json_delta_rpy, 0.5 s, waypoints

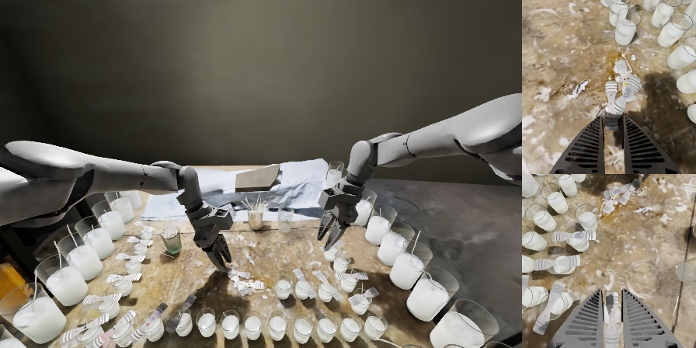R 570 -207 105, -11 26 -96, 93 36 0, 31. L 527 138 39, -17 -35 -92, -97 24 9, 32. Base. Camera 47 25 678, 87 -1 -50, -1 -100 1

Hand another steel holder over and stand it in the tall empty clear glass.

{"right": {"position": {"x": 0.1, "y": 0.2, "z": 0.0}, "rotation": {"roll": 0.1, "pitch": 0.0, "yaw": 0.1}, "grip": 0.27}, "left": {"position": {"x": -1.1, "y": 1.8, "z": -14.2}, "rotation": {"roll": 0.2, "pitch": 0.1, "yaw": -0.3}}}
